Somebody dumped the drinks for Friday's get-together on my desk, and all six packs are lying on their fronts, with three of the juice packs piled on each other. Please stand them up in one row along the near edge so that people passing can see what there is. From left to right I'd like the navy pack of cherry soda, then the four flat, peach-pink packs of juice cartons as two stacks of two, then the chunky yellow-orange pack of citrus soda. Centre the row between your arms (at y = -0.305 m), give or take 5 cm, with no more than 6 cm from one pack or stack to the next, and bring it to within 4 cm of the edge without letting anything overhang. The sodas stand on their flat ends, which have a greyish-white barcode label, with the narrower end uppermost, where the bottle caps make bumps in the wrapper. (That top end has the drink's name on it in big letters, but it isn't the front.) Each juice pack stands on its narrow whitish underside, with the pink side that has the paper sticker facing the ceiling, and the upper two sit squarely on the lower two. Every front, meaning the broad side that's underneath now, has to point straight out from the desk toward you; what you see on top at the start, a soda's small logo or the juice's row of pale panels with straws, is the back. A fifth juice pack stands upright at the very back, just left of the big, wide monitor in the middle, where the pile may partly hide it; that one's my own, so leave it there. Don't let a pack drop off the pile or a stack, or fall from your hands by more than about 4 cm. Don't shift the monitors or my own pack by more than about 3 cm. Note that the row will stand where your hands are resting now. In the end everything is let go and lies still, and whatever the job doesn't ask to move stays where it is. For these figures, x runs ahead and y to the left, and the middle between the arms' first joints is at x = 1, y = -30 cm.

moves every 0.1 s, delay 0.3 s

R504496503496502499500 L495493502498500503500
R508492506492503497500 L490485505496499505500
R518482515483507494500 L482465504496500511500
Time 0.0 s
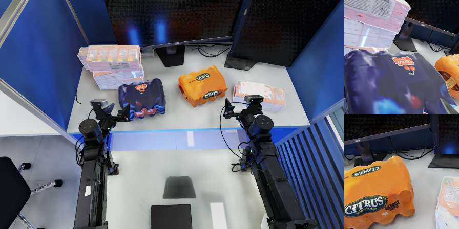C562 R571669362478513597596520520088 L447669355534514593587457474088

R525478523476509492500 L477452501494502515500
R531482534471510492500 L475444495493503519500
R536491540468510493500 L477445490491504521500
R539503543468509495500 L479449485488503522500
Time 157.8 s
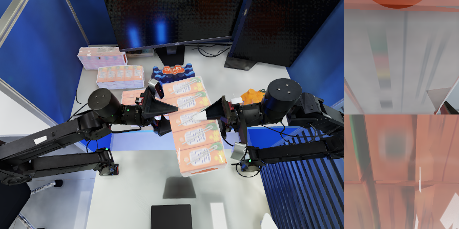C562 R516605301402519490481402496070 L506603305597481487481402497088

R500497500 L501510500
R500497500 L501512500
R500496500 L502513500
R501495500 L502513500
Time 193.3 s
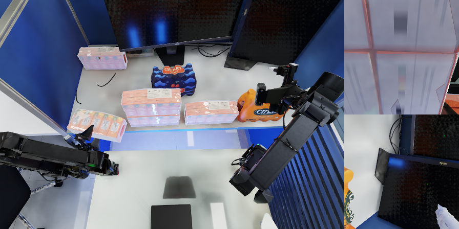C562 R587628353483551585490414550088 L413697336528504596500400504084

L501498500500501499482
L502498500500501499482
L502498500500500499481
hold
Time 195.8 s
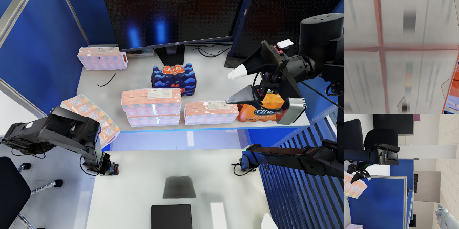C562 R529577305405517473482402499088 L412672333539561569558425534068

R499500502 L490420537513478513490
L491416541518478510490
L494418545523481504490
R499500502 L494419546526483502490
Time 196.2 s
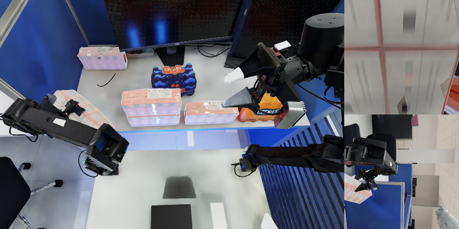C562 R526575303406517472482402499088 L411657335513581558564449557068

L499420550529486497490
L502419553530489495490
L510417559532492490490
L516415563533493487490
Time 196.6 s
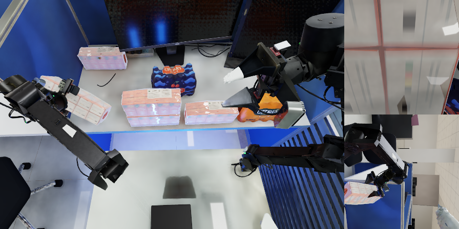C562 R526575303405517472482402500088 L411640343496579561547448571069

L529417566532495482490
L538419566531498479490
L551425558528502476490
L559429551525505476490
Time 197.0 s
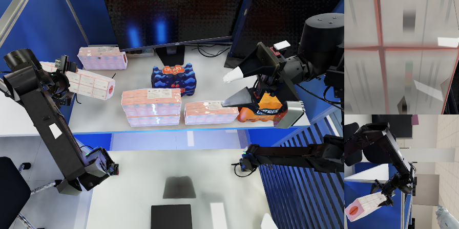C562 R526575304405517473482402500088 L417628356500574567524435572069

L567435535523509478490
L571438524522512478490
L569439507522515481490
L568439496522518482490
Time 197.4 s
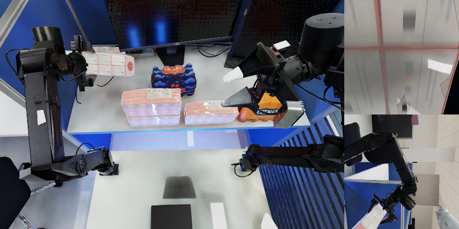C562 R526575304405517473482402500088 L435623369518572567504431573069

L562439482524521484490
L559439472525523484490
L553437464528526483490
L550435460529528480490
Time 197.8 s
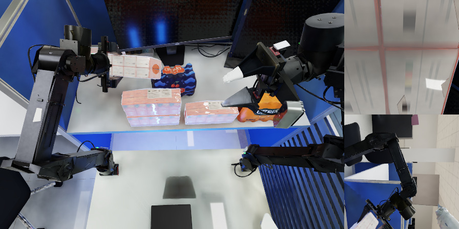C562 R526576304405517473482402500088 L459623364540571558509434575069

L546429457533530476490
L546422455536531472490
L545412453538532466490
L543403452537532460490
